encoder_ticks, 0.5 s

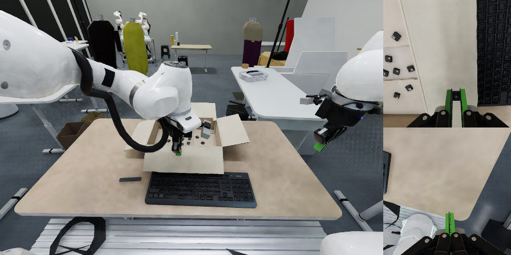R joints -1 -44 -9 -148 -6 104 -24, 314 -474 214, 0 0 -100, 34 -94 0, 0. L joints -33 -1 -15 -125 2 124 47, 365 26 127, 3 0 -100, -100 6 -3, 14. Camera -53 -23 574, 79 -1 -61, 0 -100 2
2035,1549,1947,359,1978,3233,1777,0,1673,2032,1879,630,2075,3460,2584,14

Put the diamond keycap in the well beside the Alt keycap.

2035,1549,1947,359,1978,3233,1777,0,1651,1949,1860,484,2053,3532,2550,0
